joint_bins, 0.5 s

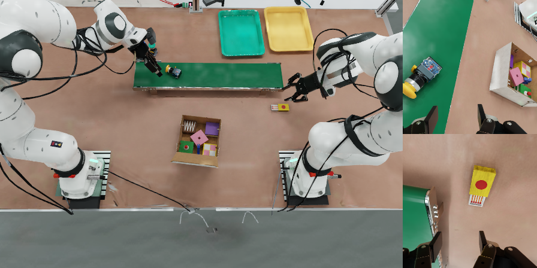R joints -18 -8 11 -162 58 132 25, 328 -443 116, 0 61 -79, -99 -13 -10, 56. L joints -7 15 -19 -123 -43 125 75, 419 169 171, -34 -54 -77, -85 -18 49, 58. Camera -224 -12 1124, 33 -2 -95, -1 -100 1

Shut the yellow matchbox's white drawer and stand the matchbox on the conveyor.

107 160 108 137 120 119 117 160 133 136 126 135 128 129 166 168
